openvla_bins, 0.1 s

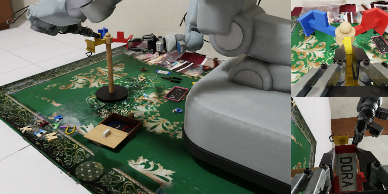R -69 -234 1261, -99 8 -15, -1 -89 -45, 35. L -218 -279 1283, 57 8 81, 76 31 -57, 10. Camera 696, -1 -88 -48

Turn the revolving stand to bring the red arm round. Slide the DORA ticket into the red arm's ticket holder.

128 127 131 128 128 128 0 128 128 128 128 128 128 0
